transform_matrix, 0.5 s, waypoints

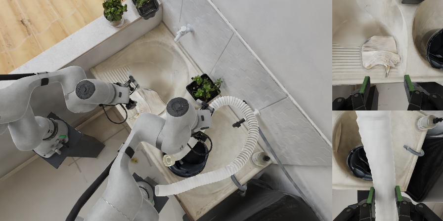R 390 -357 385, 2 -30 -95, -2 -95 30, 39. L 378 -8 299, 32 -17 -93, -29 -95 7, 65. Camera 234 -316 1413, 17 12 -98, 57 -82 0
right matrix: 1.000 -0.020 0.020 0.390 -0.013 -0.953 -0.303 -0.357 0.025 0.303 -0.953 0.385; gripper: 0.039
left matrix: 0.901 -0.293 0.320 0.378 -0.249 -0.953 -0.171 -0.008 0.355 0.075 -0.932 0.299; gripper: 0.065

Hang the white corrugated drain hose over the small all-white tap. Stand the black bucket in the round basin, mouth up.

right matrix: 0.925 -0.279 0.257 0.500 -0.101 -0.835 -0.542 -0.181 0.365 0.475 -0.800 0.340; gripper: 0.000
left matrix: 0.890 -0.155 0.429 0.360 -0.145 -0.988 -0.056 0.196 0.433 -0.012 -0.901 0.364
